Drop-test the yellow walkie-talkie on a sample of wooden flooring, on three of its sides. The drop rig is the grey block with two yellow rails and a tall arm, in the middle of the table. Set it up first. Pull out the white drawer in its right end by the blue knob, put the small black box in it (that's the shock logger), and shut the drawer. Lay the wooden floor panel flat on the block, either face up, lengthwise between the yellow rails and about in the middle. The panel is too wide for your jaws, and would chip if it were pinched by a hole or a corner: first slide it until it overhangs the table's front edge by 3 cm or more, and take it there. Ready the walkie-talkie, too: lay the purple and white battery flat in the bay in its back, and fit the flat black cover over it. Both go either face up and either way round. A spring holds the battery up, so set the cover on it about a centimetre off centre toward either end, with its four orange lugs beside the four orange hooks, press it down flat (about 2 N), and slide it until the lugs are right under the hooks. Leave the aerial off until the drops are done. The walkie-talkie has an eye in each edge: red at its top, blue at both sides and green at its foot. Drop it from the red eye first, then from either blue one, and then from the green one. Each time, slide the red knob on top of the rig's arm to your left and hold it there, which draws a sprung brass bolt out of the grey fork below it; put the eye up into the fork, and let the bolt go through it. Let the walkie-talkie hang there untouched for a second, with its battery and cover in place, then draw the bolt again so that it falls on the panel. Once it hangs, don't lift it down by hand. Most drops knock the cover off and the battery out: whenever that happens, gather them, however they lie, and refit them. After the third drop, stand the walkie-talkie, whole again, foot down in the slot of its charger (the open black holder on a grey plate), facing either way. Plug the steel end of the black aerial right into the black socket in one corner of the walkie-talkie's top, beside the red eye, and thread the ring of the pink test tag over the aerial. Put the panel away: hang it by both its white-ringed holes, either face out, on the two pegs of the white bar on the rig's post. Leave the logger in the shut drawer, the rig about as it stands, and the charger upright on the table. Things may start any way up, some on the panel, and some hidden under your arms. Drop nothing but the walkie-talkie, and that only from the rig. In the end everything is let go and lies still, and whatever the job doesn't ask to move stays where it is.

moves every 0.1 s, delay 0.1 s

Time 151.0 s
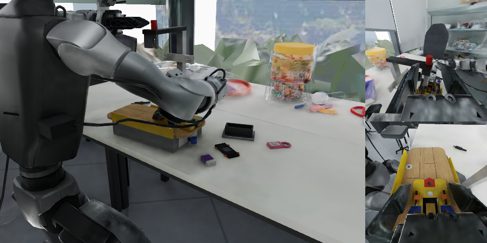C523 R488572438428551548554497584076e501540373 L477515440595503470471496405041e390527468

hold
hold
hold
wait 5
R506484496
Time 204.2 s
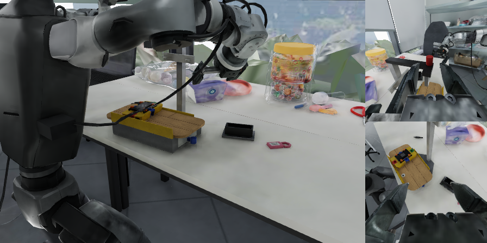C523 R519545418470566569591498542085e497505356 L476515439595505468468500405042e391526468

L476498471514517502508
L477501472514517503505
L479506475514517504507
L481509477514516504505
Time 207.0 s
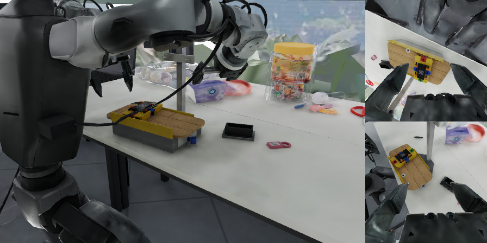C523 R519545418470566569591498542085e497505356 L457558433524597495407524528084e418505468

L517517531523502502500
L519516532523501502500
L517513529519500502500
L514510524515500502500
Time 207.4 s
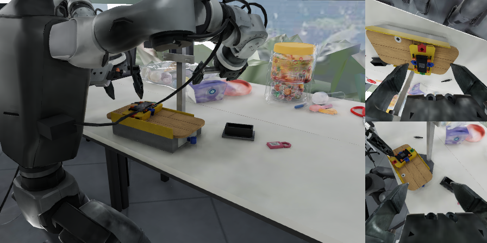C523 R519545418470566569591498542085e497505356 L463563441522596519409513538085e426503464

L512507521513500501500
L512506519512500501500
L511506518512500500500
L509505516510500500500
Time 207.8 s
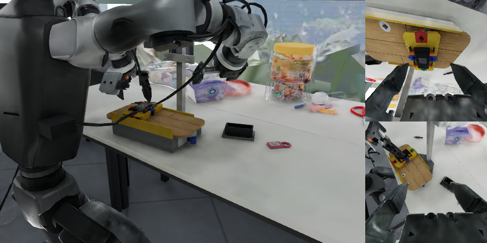C523 R519545418470566569591498542085e497505356 L468566448521591534410505542085e431503461

L508504514509500500500
L505502510506499500500
L504501509505499500500
L505501510505499500500
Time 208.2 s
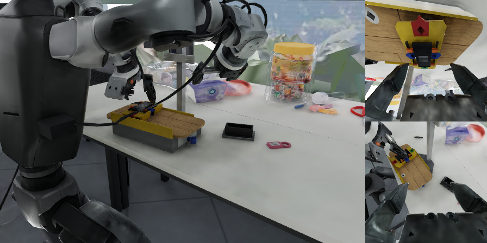C523 R519545418470566569591498542085e497505356 L470567450522589540410502544085e434503459

L506502510506499500500
L506502510507500500500
L505501509506500500500
L503500508504499500500
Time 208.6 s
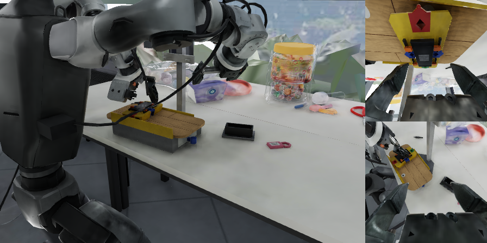C523 R519545418470566569591498542085e497505356 L471568452522587545411499545085e435503458

L501500506
L501499504
L501499504
L501499503
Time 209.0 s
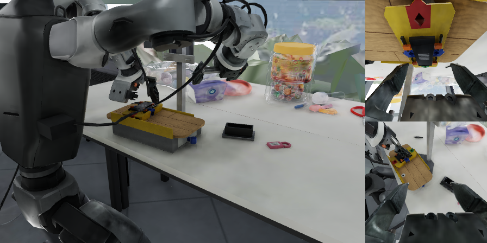C523 R519545418470566569591498542085e497505356 L472568453522586546411499545085e436503458

L500499503
L500499503
L500499502
hold
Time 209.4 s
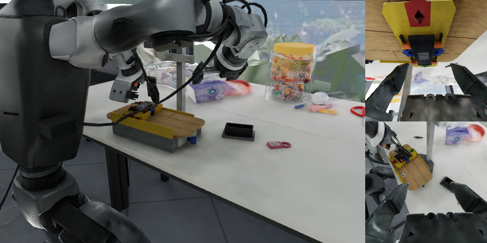C523 R519545418470566569591498542085e497505356 L472568453521586547410498544085e436504458

hold
L505504501500498498500
L508508501500497497500
L510509501499496497500
L508508501499497497500
L505508501
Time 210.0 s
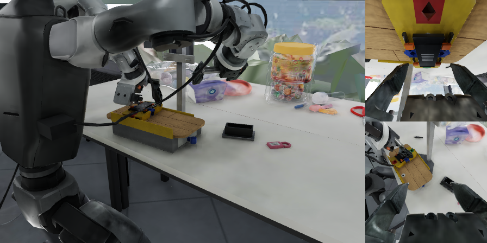C523 R519545418470566569591498542085e497505356 L474570454521585548409500541085e438506457

L503509500
L501509500
L501509500
L501507499
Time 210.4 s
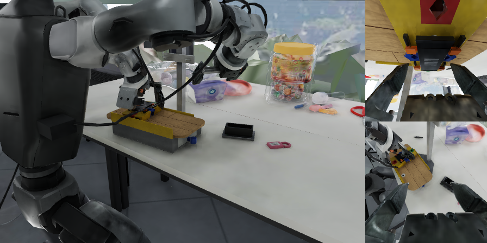C523 R519545418470566569591498542085e497505356 L475573454522585548408501539085e438508457

L501505499
L500502499
L500502499499500500460
L500502498499500500460
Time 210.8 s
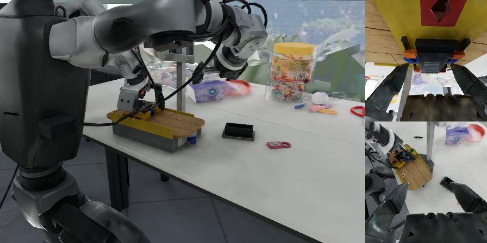C523 R519545418470566569591498542085e497505356 L475574455522585548408501539078e439509457

L500502498499500500460
L499502498500500501460
L499502498500500501460
L499501499500500501460
